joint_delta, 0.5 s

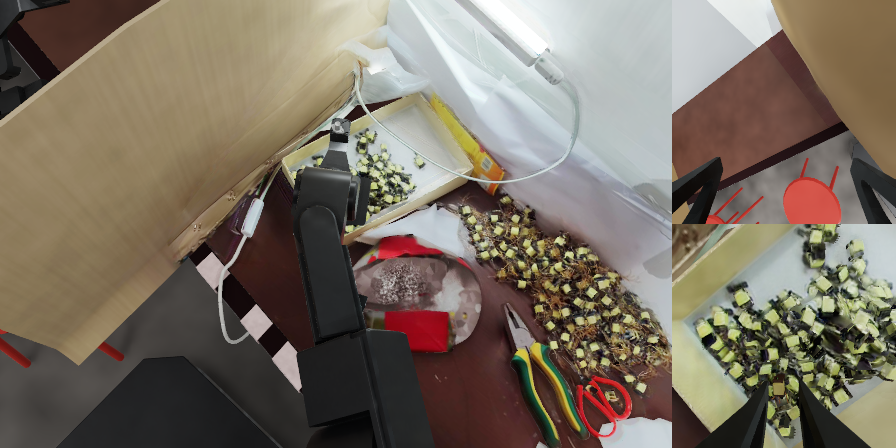R joints -44 -1 61 -64 -37 -20 68, 514 78 38, 32 20 -93, 53 -85 1, 23. L joints 85 -77 -71 137 74 19 -80, 342 287 376, 58 -3 -82, -54 -76 -36, 99. Camera 228 -173 845, 30 26 -92, 66 -75 0

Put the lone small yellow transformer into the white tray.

R478521494407507462585501 L497500498504497504502500
